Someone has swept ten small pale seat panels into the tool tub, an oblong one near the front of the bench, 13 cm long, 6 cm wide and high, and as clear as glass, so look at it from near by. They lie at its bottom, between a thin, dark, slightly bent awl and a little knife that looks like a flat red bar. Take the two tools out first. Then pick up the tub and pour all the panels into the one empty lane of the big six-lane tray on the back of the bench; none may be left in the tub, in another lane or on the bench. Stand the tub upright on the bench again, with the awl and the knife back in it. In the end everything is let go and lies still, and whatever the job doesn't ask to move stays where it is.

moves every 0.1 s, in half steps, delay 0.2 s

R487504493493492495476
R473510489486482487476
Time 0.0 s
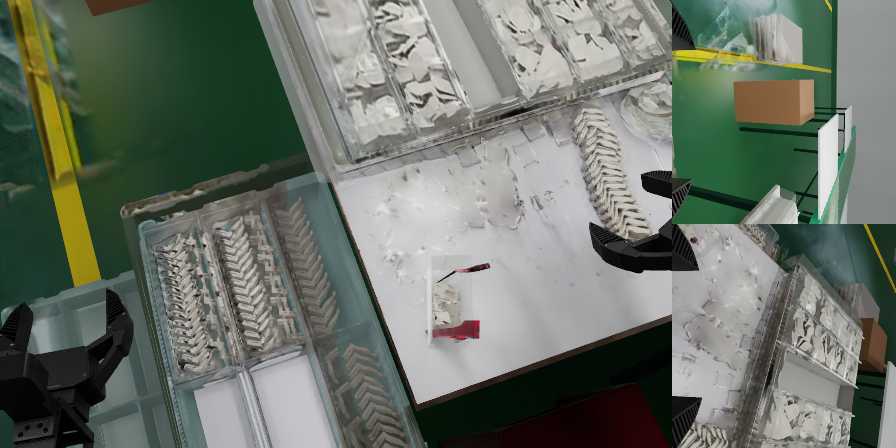C567 R578692341447557562575498566095e609705244 L414695313483528595598498518095e442724196

R445524478475466473480
R422534469463452460491
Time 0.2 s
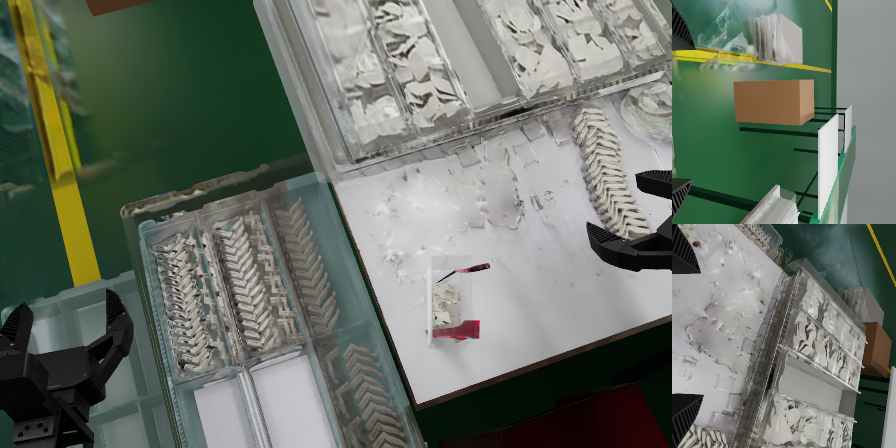C567 R577692340446560559572498569085e612702246 L414695313484528595598498518095e442724196

R411542464464444448500
R411548464469444443500
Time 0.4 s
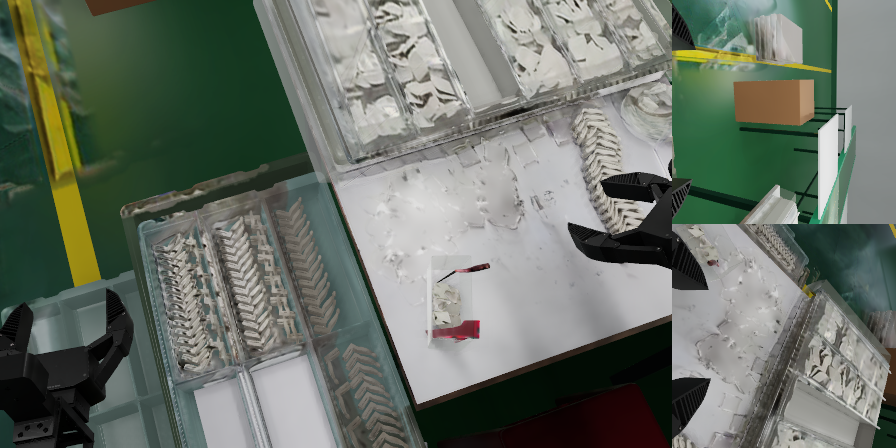C567 R570695337446572544562498579071e618693251 L414695313484528595598498518095e442724196

R411564466475446444500
R414574470481448444500e454396626
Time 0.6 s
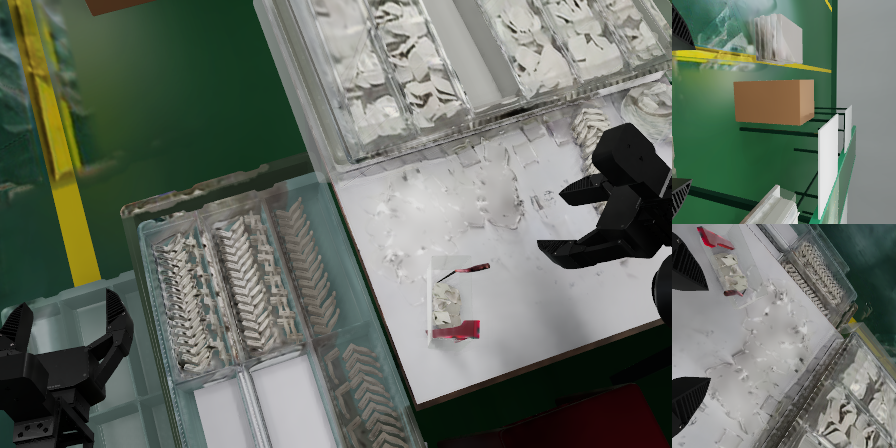C567 R560699333454585523544499590071e623679262 L414695313484528595598498518095e442724196

R435574477487462457500e453438596
R456574485492472465500e456462574
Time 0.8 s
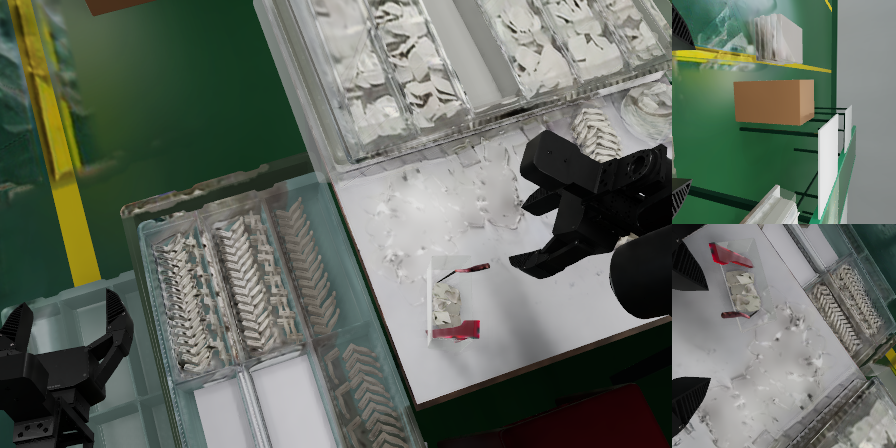C567 R552704331464592512530500595071e622669272 L414695313484528595598498518095e442724196

R479556490497482474500e471474548
R491528495498492486500e484486522
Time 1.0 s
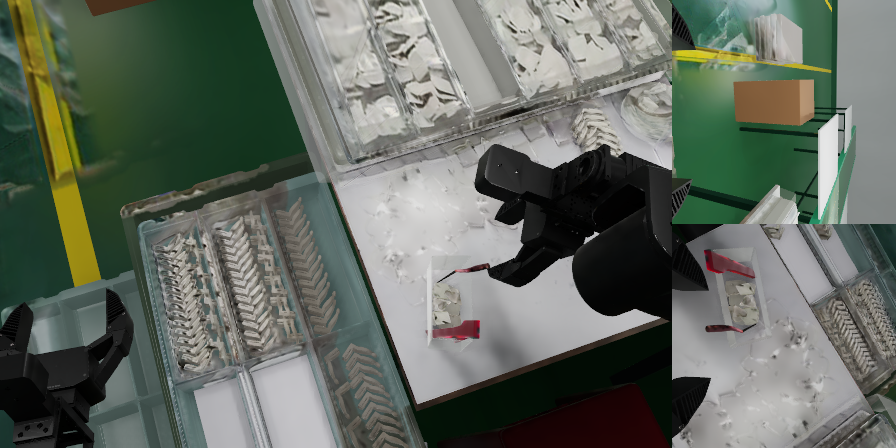C567 R547709329471596505521501598071e619666278 L414695313484528595598498518095e442724196

R498504498
R500498502
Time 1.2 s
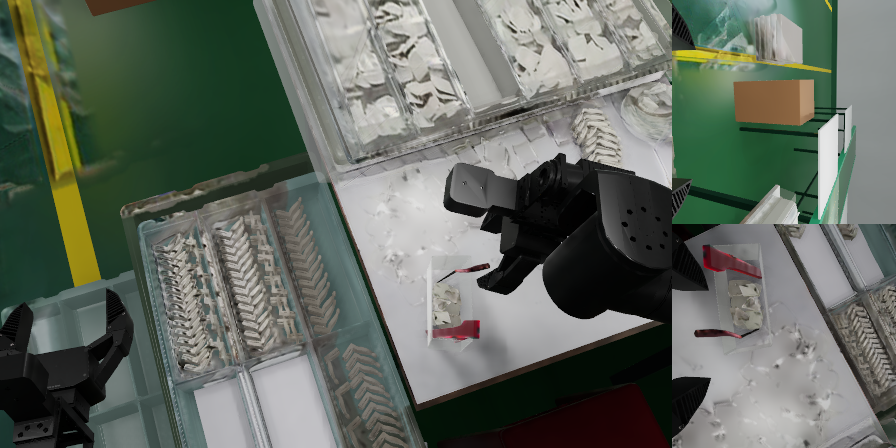C567 R545714328479598503515500599071e617663282 L414695313484528595598498518095e442724196

hold
hold
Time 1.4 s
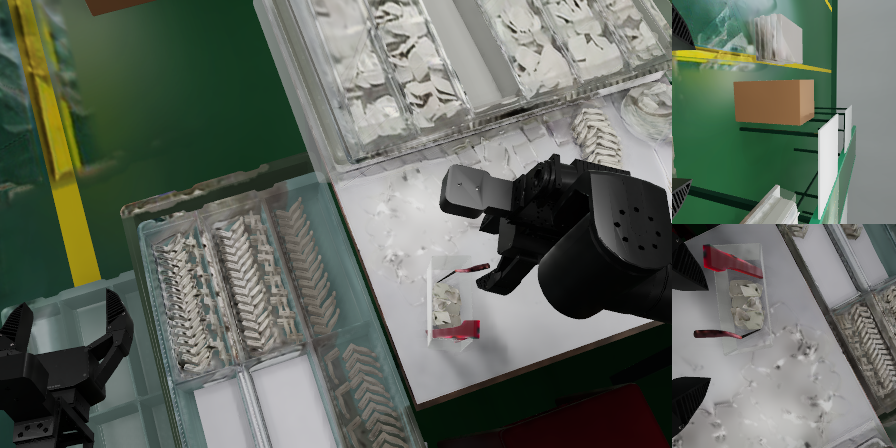C567 R545714328480598503515500599071e616663283 L414695313484528595598498518095e442724196

R496516500500498500460
R492534501500498500460
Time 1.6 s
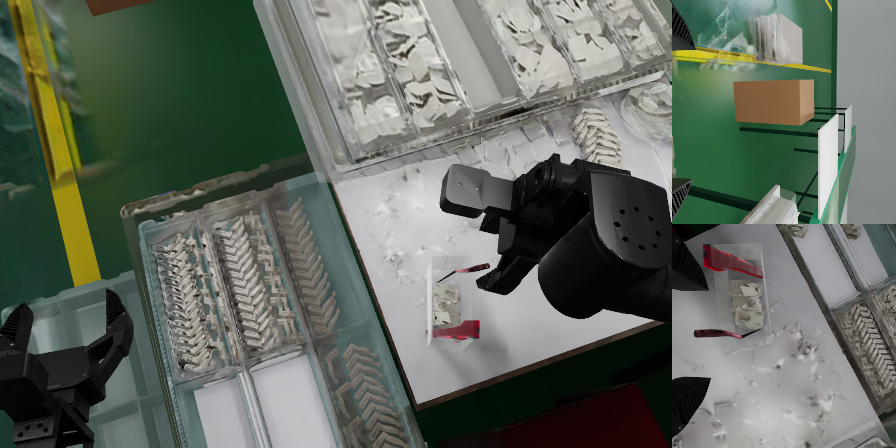C567 R545714328480598503515500599071e616663283 L414695313484528595598498518095e442724196

R490544499498498500460
R492542499500498500460
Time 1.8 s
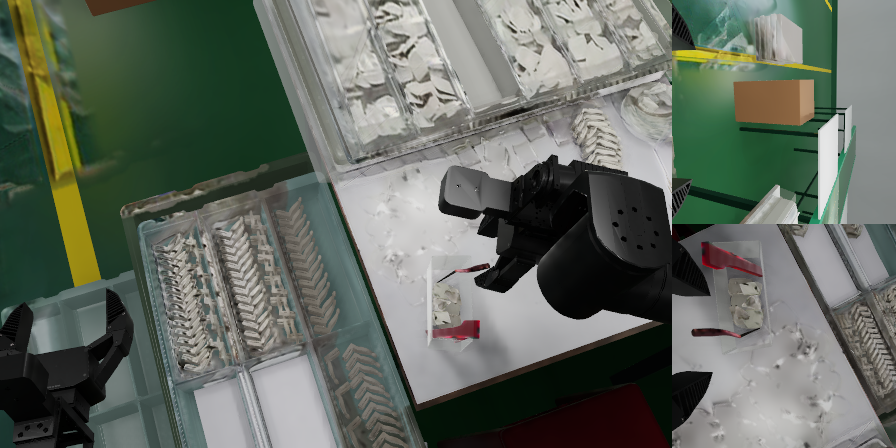C567 R545716329480598503515500599053e616664283 L414695313484528595598498518095e442724196

R496524498500500500468
R498508498498500500482
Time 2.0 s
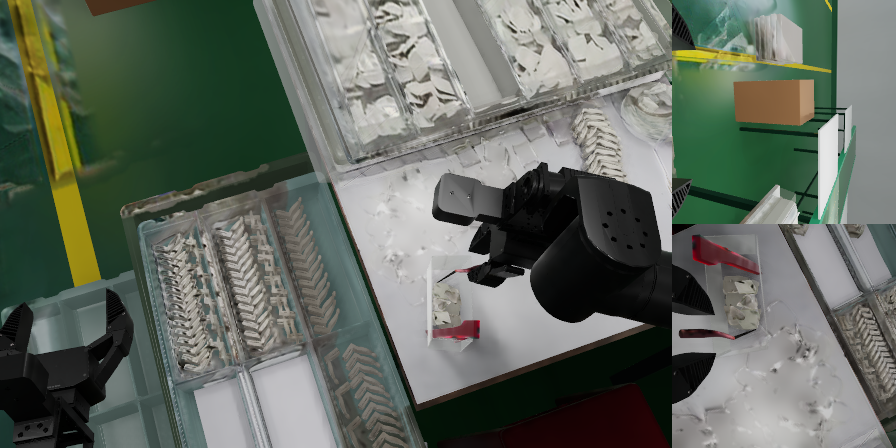C567 R544721329480598503514500599026e615666283 L414695313484528595598498518095e442724196

hold
hold
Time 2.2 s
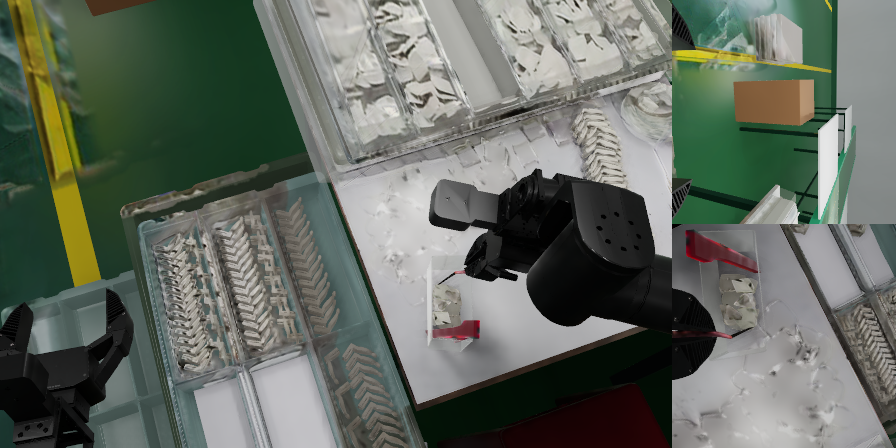C567 R543723328480598503514500599004e615668282 L414695313484528595598498518095e442724196

hold
hold
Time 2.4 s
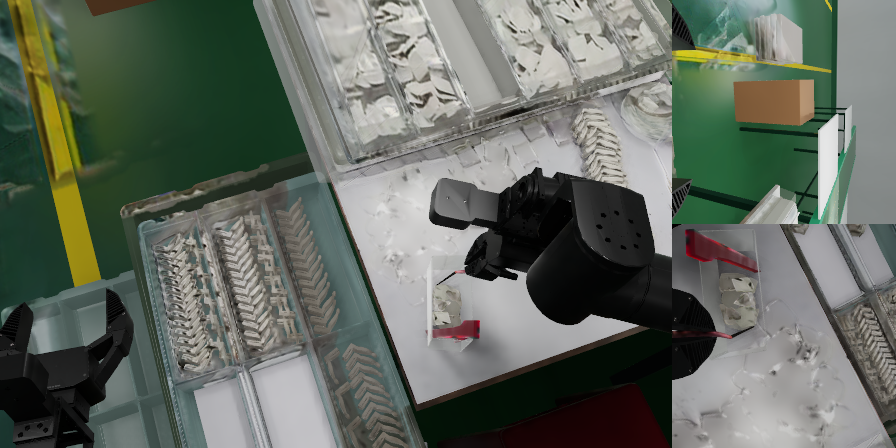C567 R543723328480598502514500599004e615668283 L414695313484528595598498518095e442724196

R506488499502500502497
R514476500
R536452500503502512497
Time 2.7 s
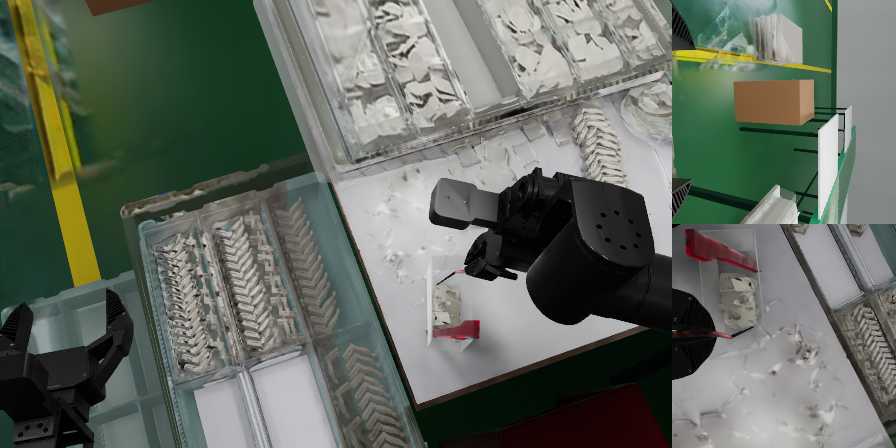C567 R543722328479598503514500599004e615667282 L414695313484528595598498518095e442724196

R554434500503504522497
R572432512508510537497
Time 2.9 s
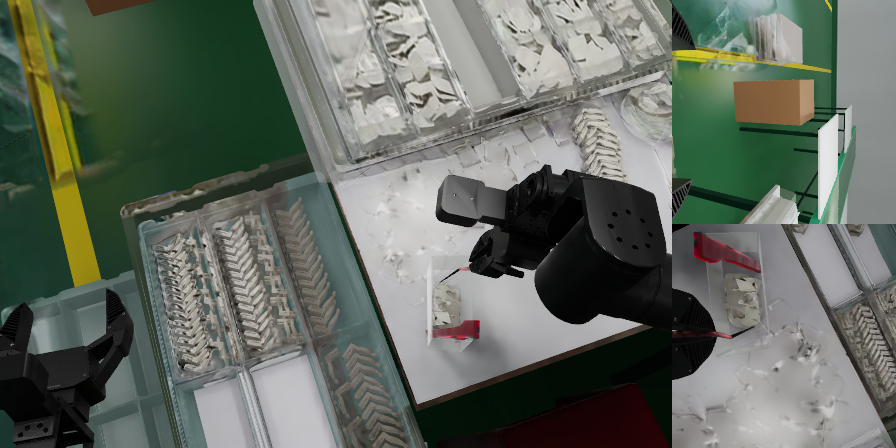C567 R545719328477597503514500599004e618666280 L414695313484528595598498518095e442724196

R580440515512512553497e547584348
R585470534514518567497e517636339
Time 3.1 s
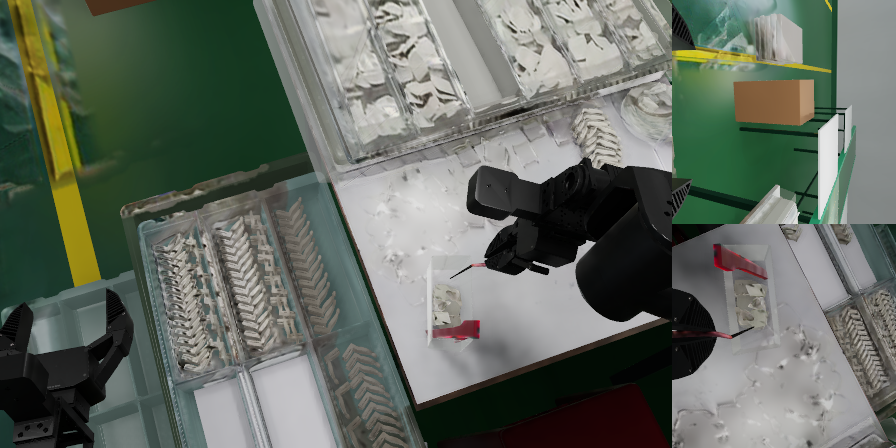C567 R549714328470595504515500599004e623665273 L414695313484528595598498518095e442724196

R603498556517526573497e491654338
R602546583516534567497e465642369
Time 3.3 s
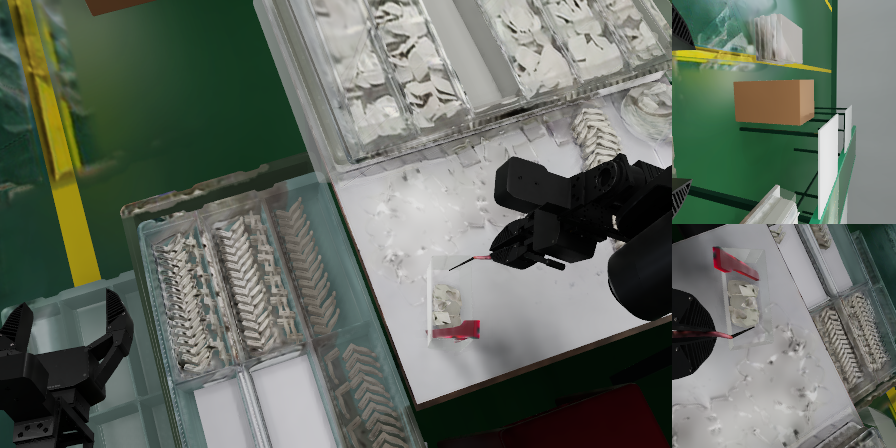C567 R549710330456590506514500599004e625671265 L414695313484528595598498518095e442724196

R563586587508532551497
R506592572509516543497
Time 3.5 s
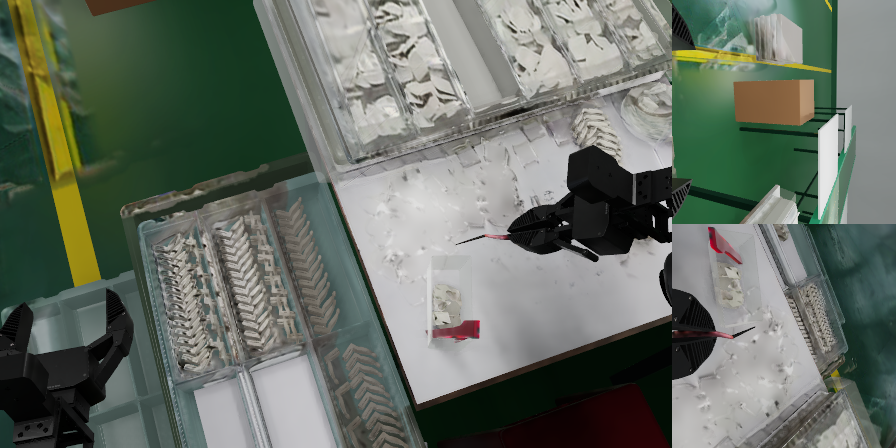C567 R558710337436575516522498598004e623686252 L414695313484528595598498518095e442724196

R499598559510514537497
R500588534507510527497
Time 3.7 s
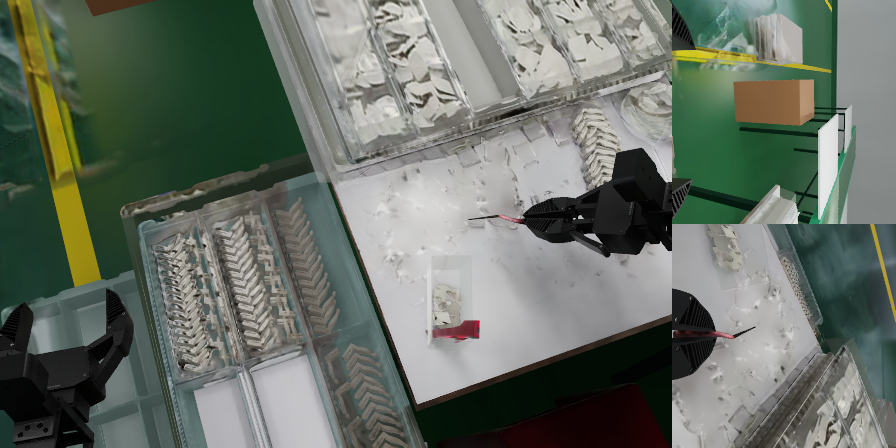C567 R562719345426562525531498595004e617696247 L414695313484528595598498518095e442724196

R500574518504504520497
R503548510503502512497
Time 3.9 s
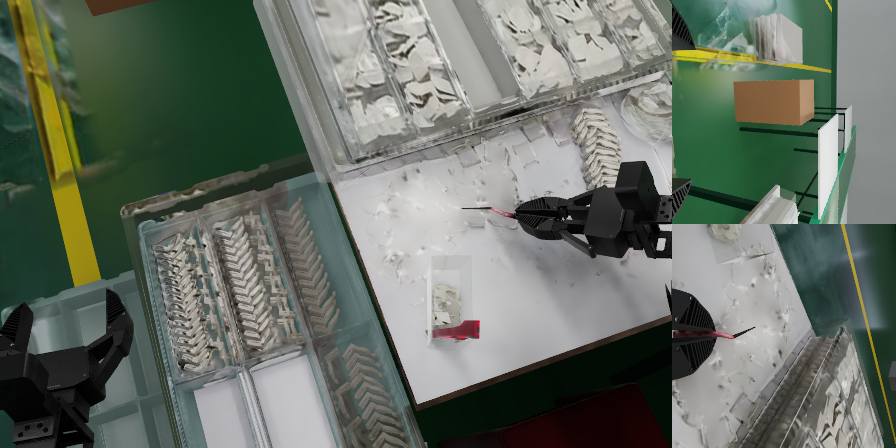C567 R562729350420551530535499594004e611702246 L414695313484528595598498518095e442724196

R502532504501502508497
R502512502
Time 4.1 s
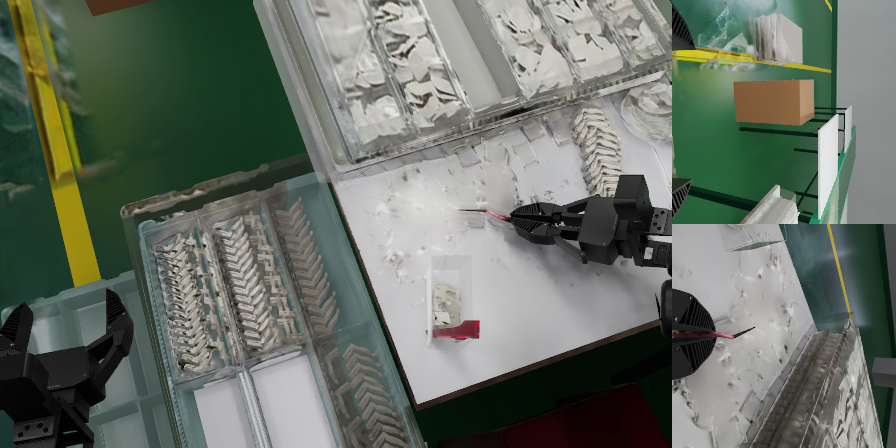C567 R562735352417546532536499593004e608705246 L414695313484528595598498518095e442724196

R500504502
hold
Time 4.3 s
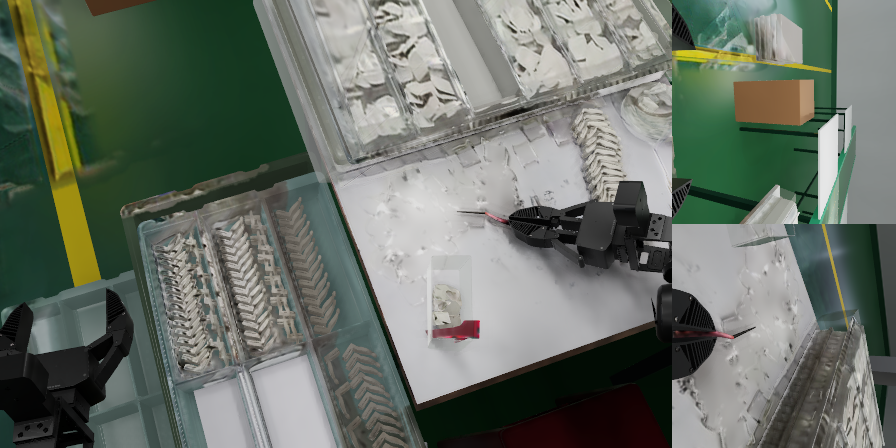C567 R562738352416544533536500593004e607707246 L414695313484528595598498518095e442724196

hold
hold
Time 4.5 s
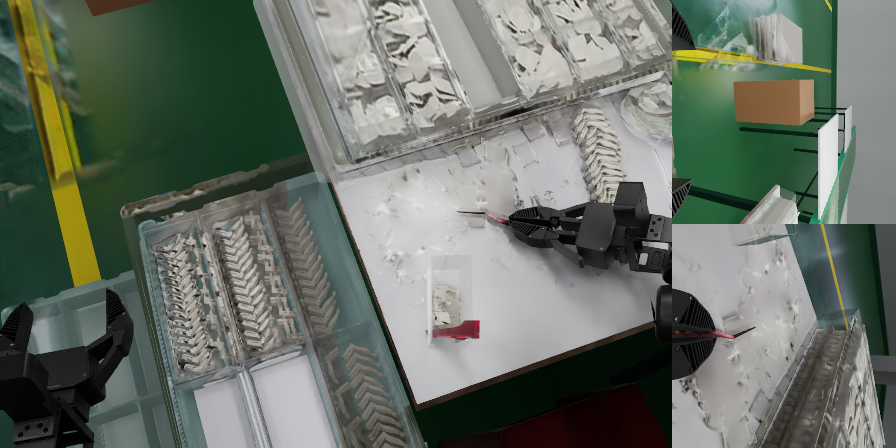C567 R562738352416544533536500593004e606707246 L414695313484528595598498518095e442724196

hold
R500500500500500500540
R500500500500500500540
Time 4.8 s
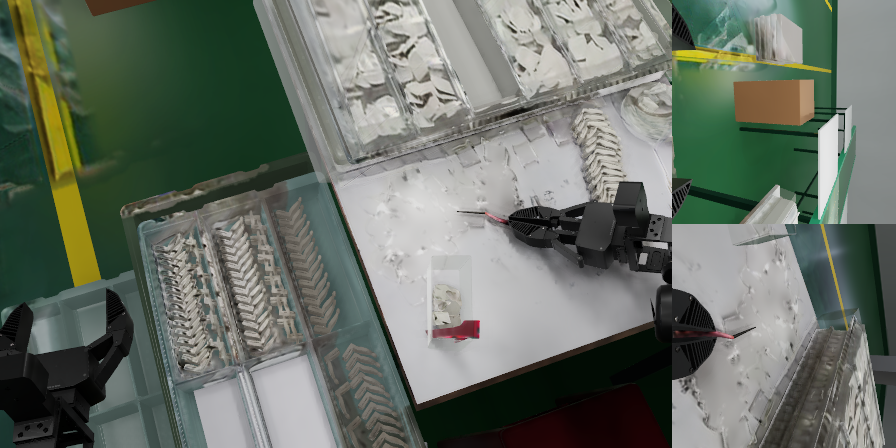C567 R562738352416544533536500593004e606707246 L414695313484528595598498518095e442724196

R500484498498500496533
R500470498497500492515
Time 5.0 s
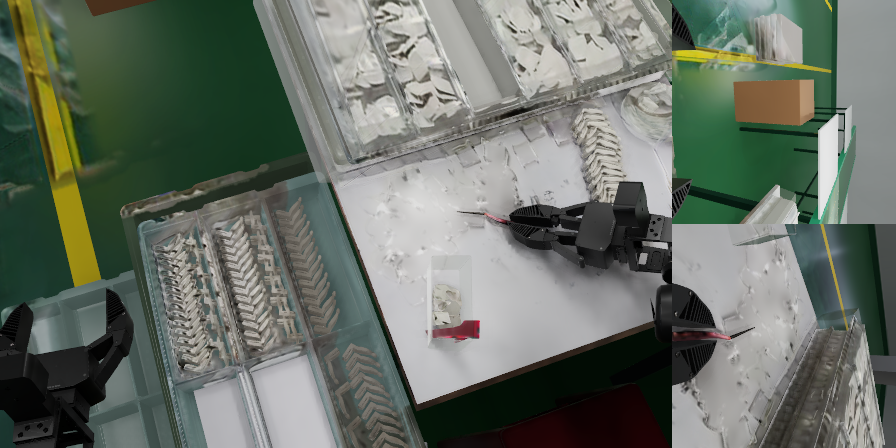C567 R562738352416544533536500593020e607707246 L414695313484528595598498518095e442724196

R496436482495496478505
R494414466490492469500
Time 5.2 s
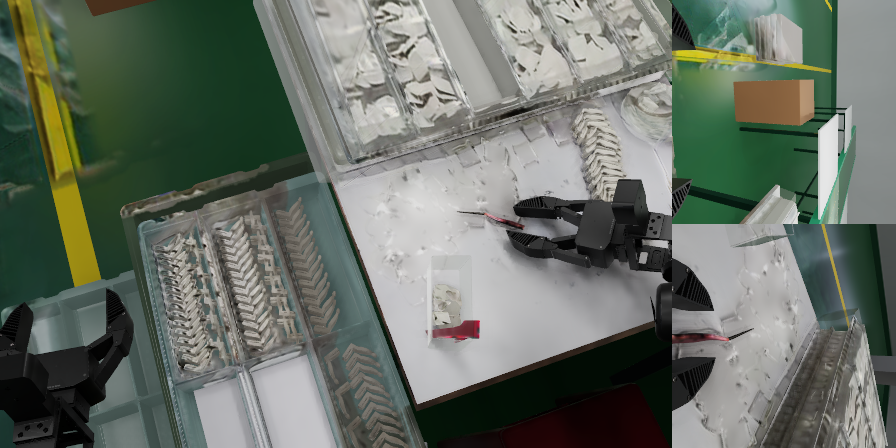C567 R562737352417545532536501593041e608706246 L414695313484528595598498518095e442724196

R483408440492486463500
R476422414489482459500
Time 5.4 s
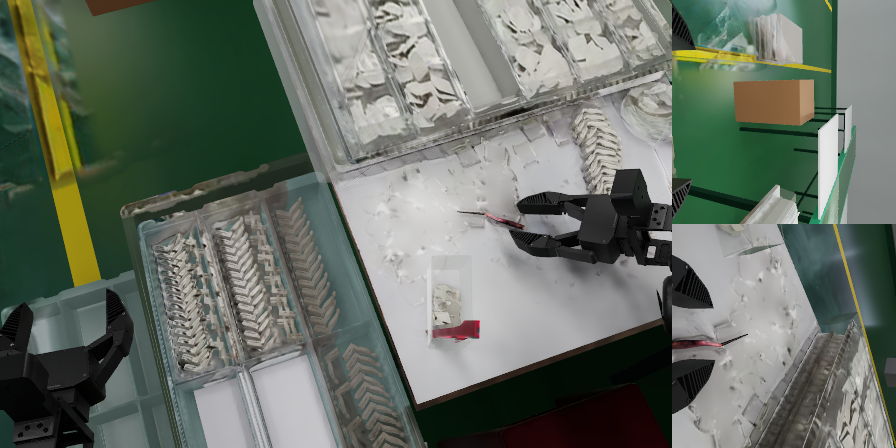C567 R562730350421554529535501594043e612702246 L414695313484528595598498518095e442724196

R472442395489478459500
R471456389493476461500
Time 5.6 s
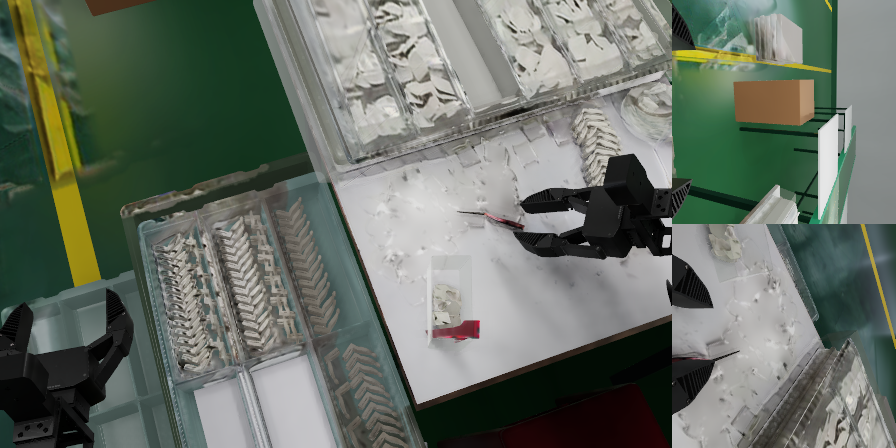C567 R560721343428565523530501595044e618695247 L414695313484528595598498518095e442724196

R464476383493476459500
R458484384495476458500
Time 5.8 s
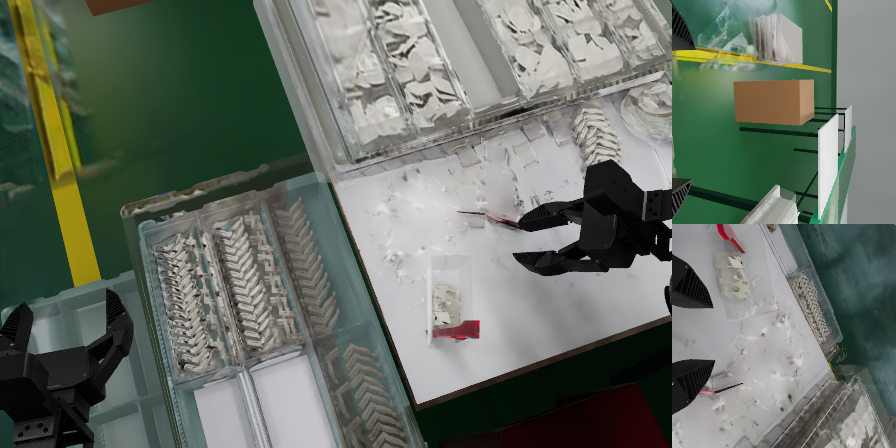C567 R557715332436576515523501597044e623688247 L414695313484528595598498518095e442724196

R448506401495478458500
R442526420497482458500
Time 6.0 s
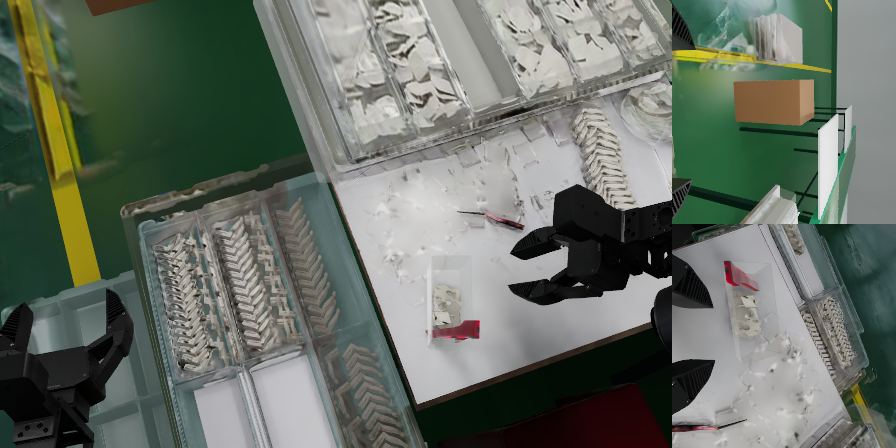C567 R554713320448585508515500599044e626681249 L414695313484528595598498518095e442724196

R454528453498488470500
R472524483500492482500
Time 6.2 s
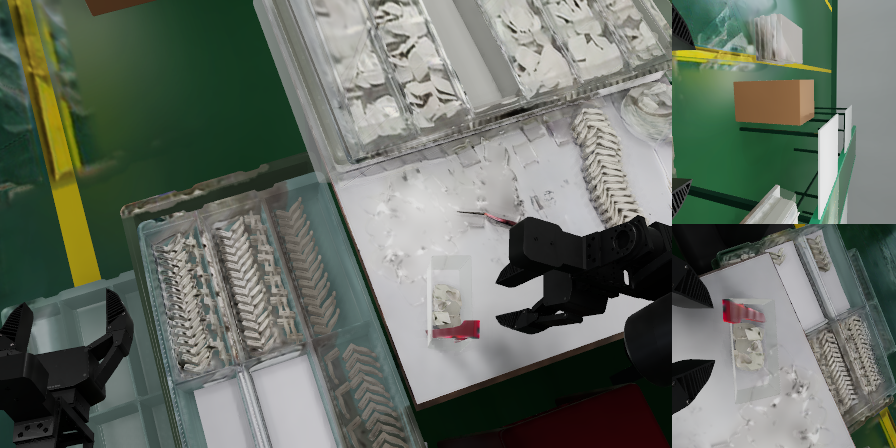C567 R548715311460592503509501600044e627673257 L414695313484528595598498518095e442724196

R486512498501498494500
R496502500
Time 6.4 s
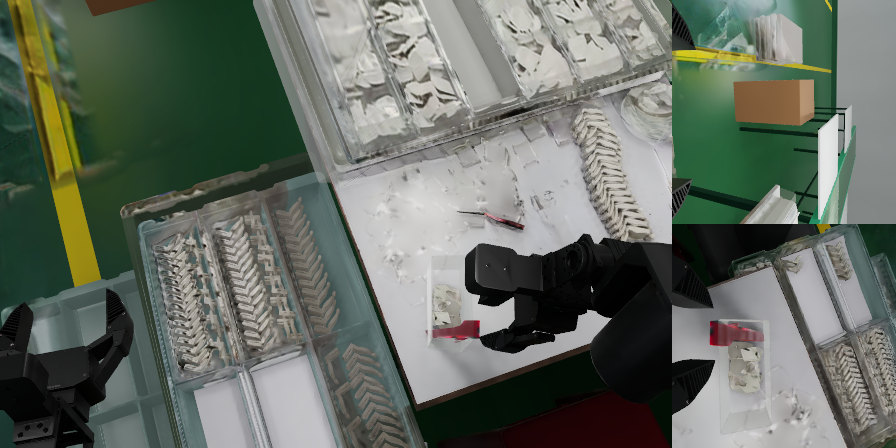C567 R544718307469595501506501600044e626668266 L414695313484528595598498518095e442724196

hold
hold
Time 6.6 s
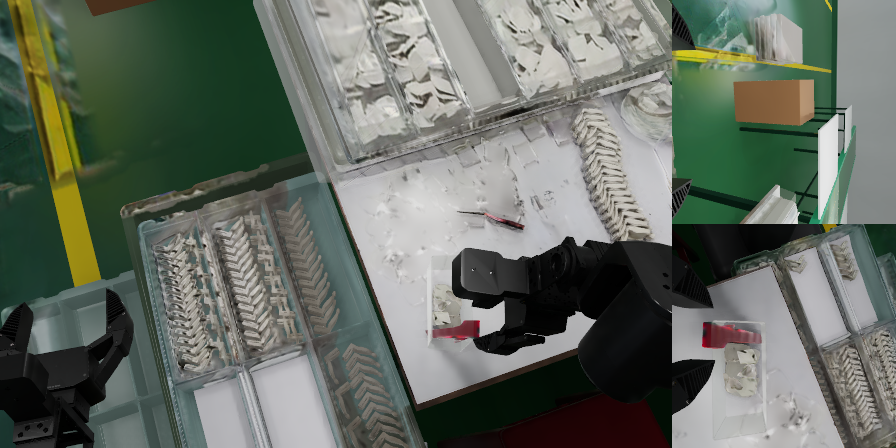C567 R543719307471596501505500600044e624667269 L414695313484528595598498518095e442724196

hold
R494516499
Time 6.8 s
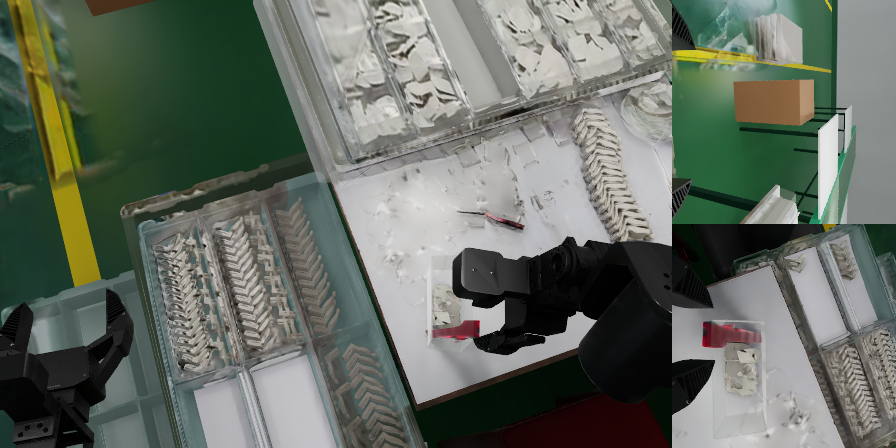C567 R543719307471596501505500600044e624668269 L414695313484528595598498518095e442724196

R488534499
R488538497
R490532499498502498500
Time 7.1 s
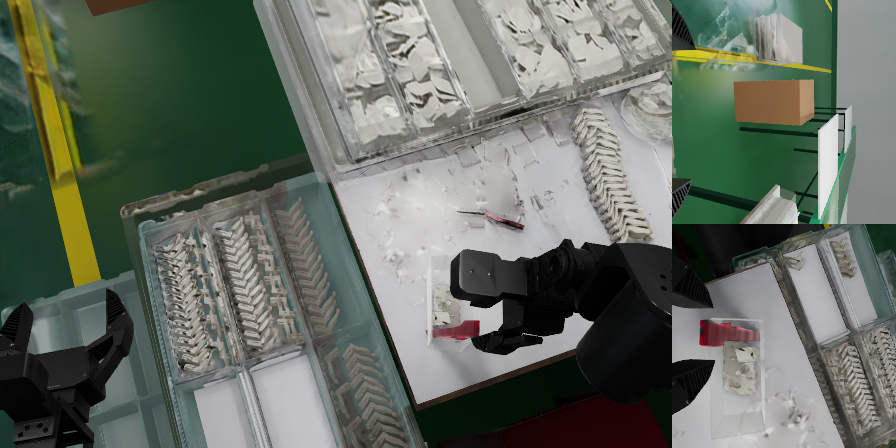C567 R542721307471596502505499600044e624669269 L414695313484528595598498518095e442724196

R494516501
R498504500
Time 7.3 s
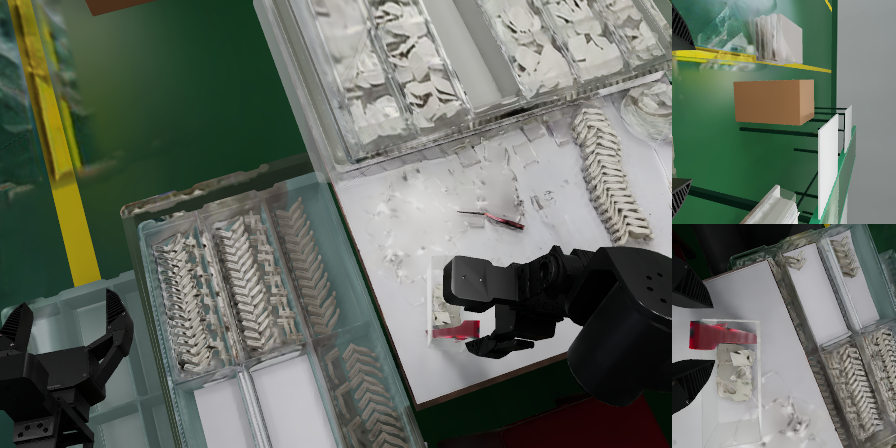C567 R541724307471596502505500600044e623671270 L414695313484528595598498518095e442724196

hold
hold
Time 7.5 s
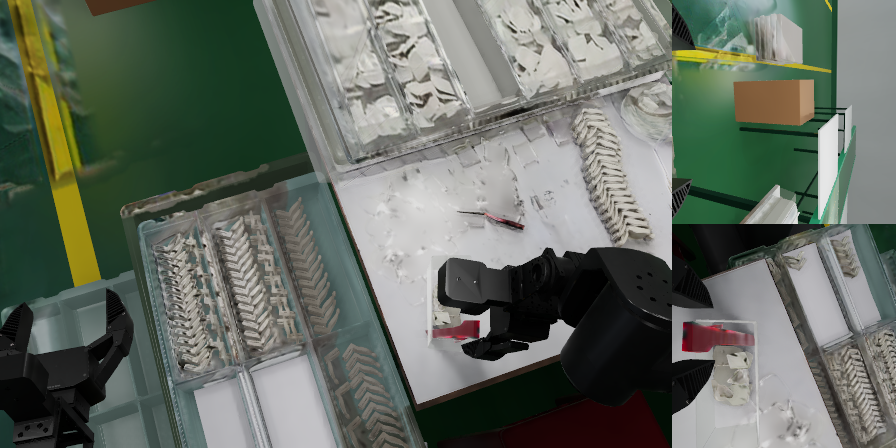C567 R541726307471596501506501600044e622672270 L414695313484528595598498518095e442724196

hold
R502502502500502502460
R502502504500502502460
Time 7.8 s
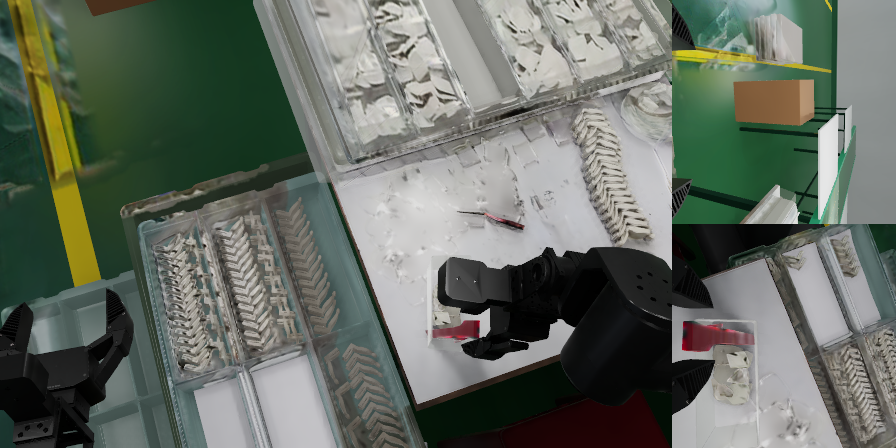C567 R541726307471596501506500600044e622672270 L414695313484528595598498518095e442724196

R502502502500500500467
R500500502500500500485
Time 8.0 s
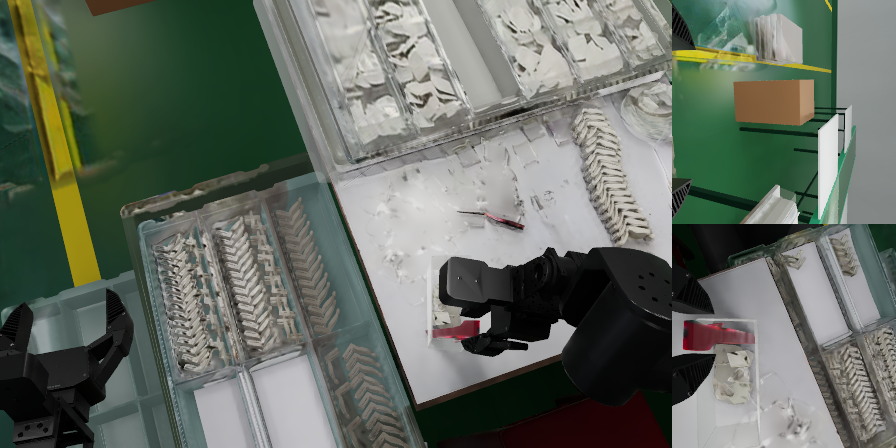C567 R541726307471596501506500600025e622672270 L414695313484528595598498518095e442724196

R500500500500500500485
R500500500500500500485
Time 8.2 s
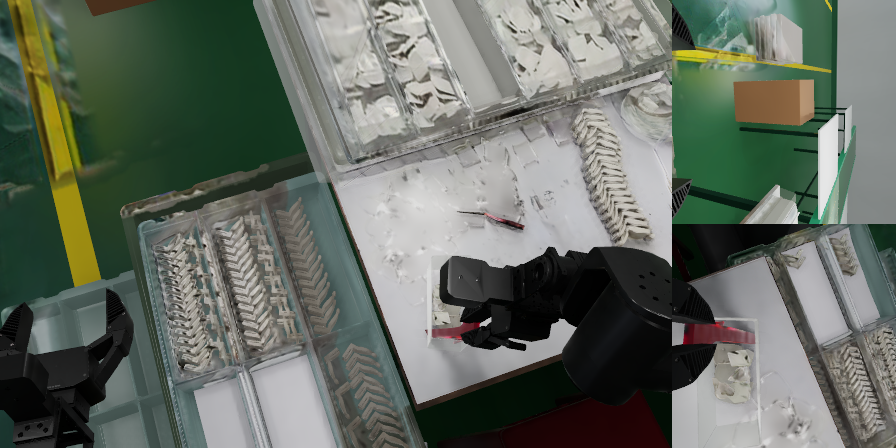C567 R541726307471596502506500600017e622672270 L414695313484528595598498518095e442724196

hold
R510486499500500502490
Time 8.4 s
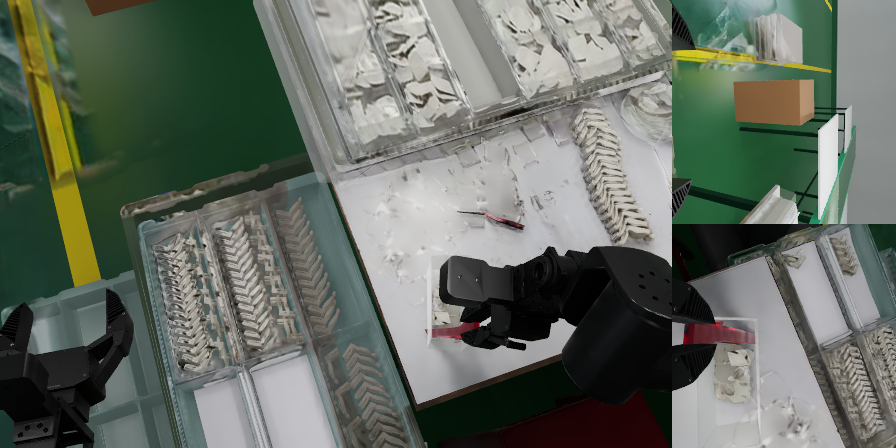C567 R541726307471596502506500600017e623672270 L414695313484528595598498518095e442724196

R518472500
R547442503504506516490
R569420502505512530490
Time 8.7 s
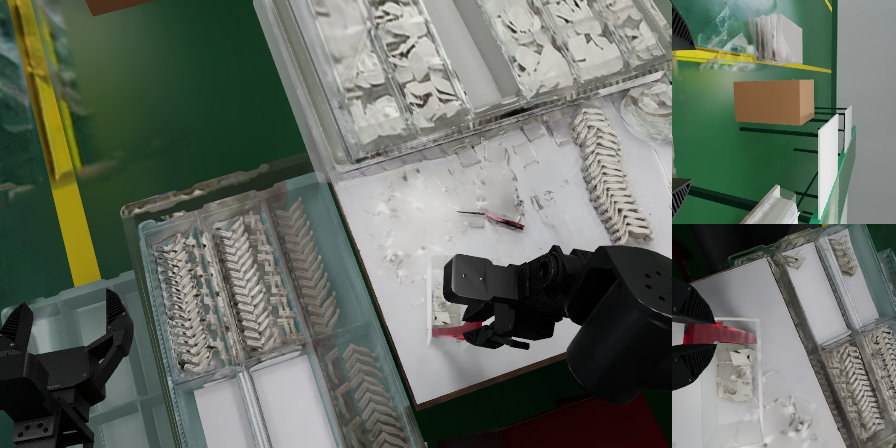C567 R542724307470595502507501600017e624671268 L414695313484528595598498518095e442724196

R598424511508528547490e521582284
R623434520511542559490e483612254
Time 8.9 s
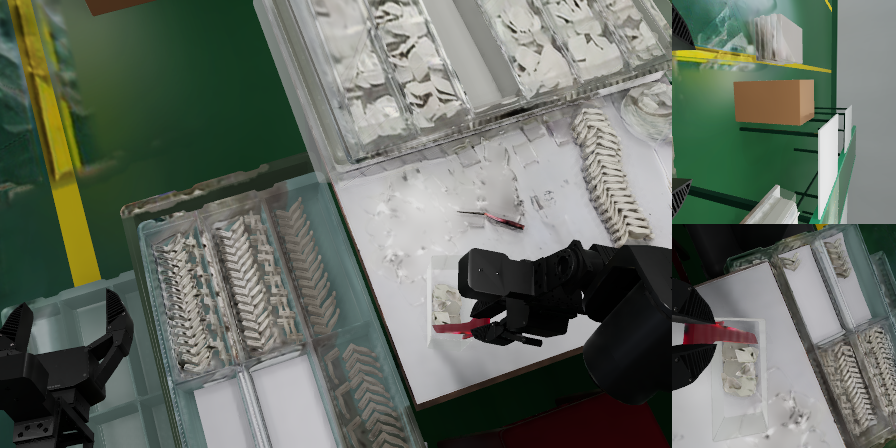C567 R544719308465594502507500600017e626672262 L414695313484528595598498518095e442724196

R637490552517560562490e436628266
R618546579519568556490e398618333
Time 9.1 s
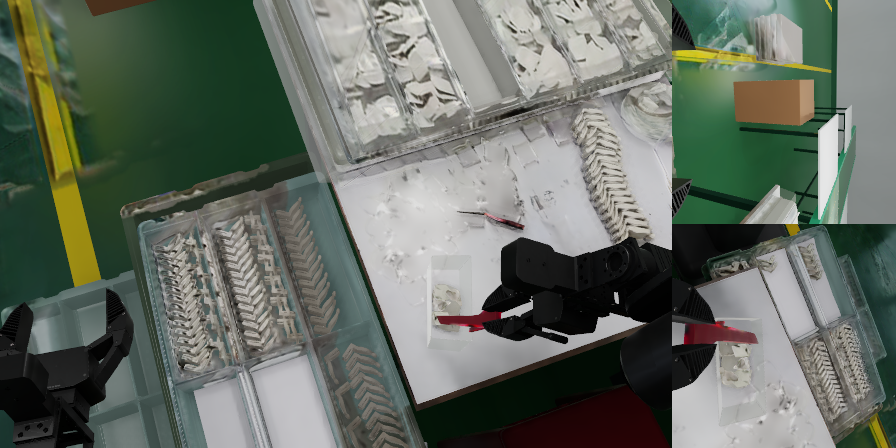C567 R548712308449586506512500599017e626681246 L414695313484528595598498518095e442724196

R565586575516556548490
R537600574519546542490
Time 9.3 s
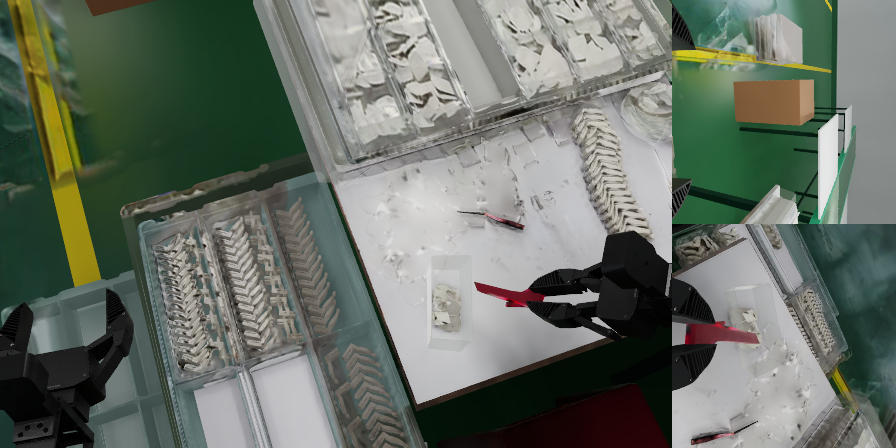C567 R562713315435572526535498594017e619694224 L414695313484528595598498518095e442724196

R516600547516528532490
R507592525513516523490
